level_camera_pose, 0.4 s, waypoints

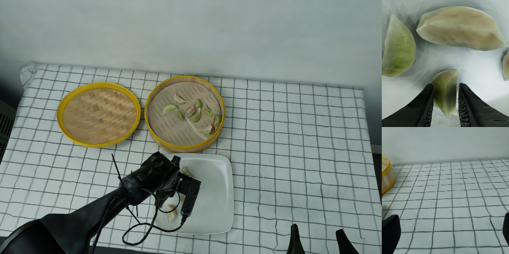R 289 618 -14, 7 26 96, 99 6 -9, 99. L -64 742 116, 2 100 3, -37 3 -93, 21. Camera 773, -1 93 38, 100 1 0
R572654247507526596599506491099 L484686279502600503463503407021

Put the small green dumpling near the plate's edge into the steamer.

L484665283508599508483509402016
